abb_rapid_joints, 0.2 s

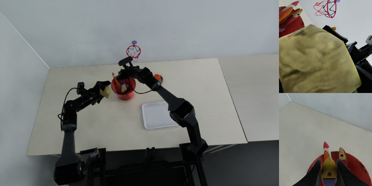R joints 34 121 -116 10 36 2, 457 106 272, 54 57 -62, 60 -78 -19, 20. L joints 7 62 -52 -63 50 -3, 314 190 325, 68 -58 -44, 22 -41 88, 85. Camera -118 12 1071, 47 -1 -88, -5 -100 -2
T_ROB_R: MoveAbsJ [34.3,121.0,-115.5,9.5,36.4,1.5], vmax, fine, tool0;
T_ROB_R: g_MoveTo 19.7;
T_ROB_L: MoveAbsJ [7.4,62.2,-52.4,-63.1,50.3,-3.4], vmax, fine, tool0;
T_ROB_L: g_MoveTo 85.0;

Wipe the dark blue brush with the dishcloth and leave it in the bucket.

T_ROB_R: MoveAbsJ [40.3,122.1,-107.2,-10.8,26.9,15.3], vmax, fine, tool0;
T_ROB_R: g_MoveTo 9.1;
T_ROB_L: MoveAbsJ [6.9,62.3,-51.9,-63.0,49.0,-3.8], vmax, fine, tool0;
T_ROB_L: g_MoveTo 70.3;
